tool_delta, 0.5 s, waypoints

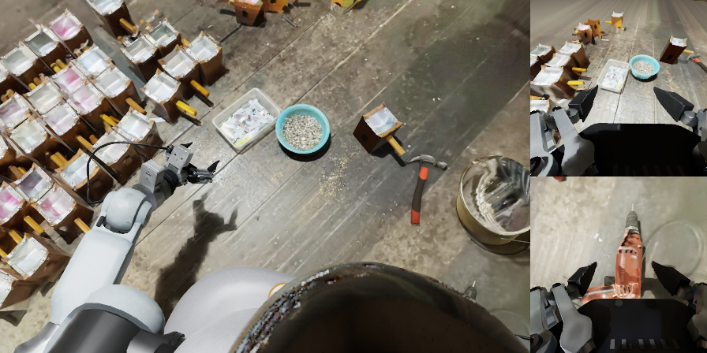R 559 1109 -88, 17 92 34, 89 1 -45, 91. L -166 951 380, 45 57 69, 84 0 -55, 92. Camera 1236, 0 95 31, 100 0 0

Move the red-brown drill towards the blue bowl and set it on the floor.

R480514488500499500501
